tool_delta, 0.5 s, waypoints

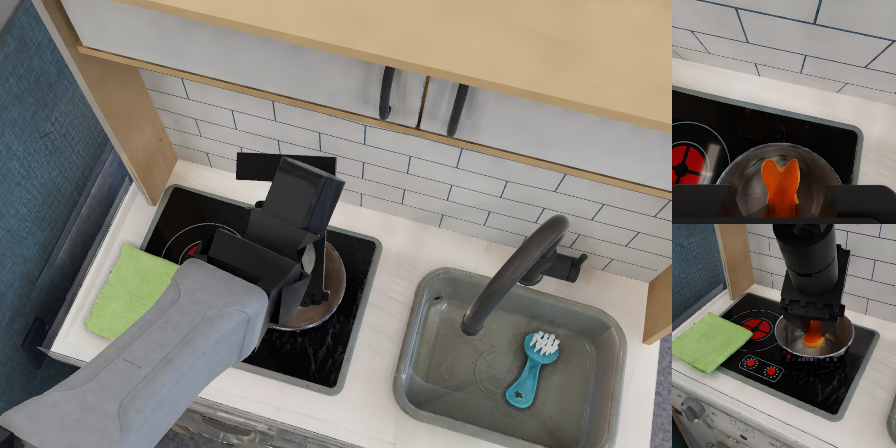R -46 713 260, 5 86 52, 100 -2 -7, 19. Camera 823, 0 91 42, 100 0 0

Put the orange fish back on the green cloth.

R510444452502510503494
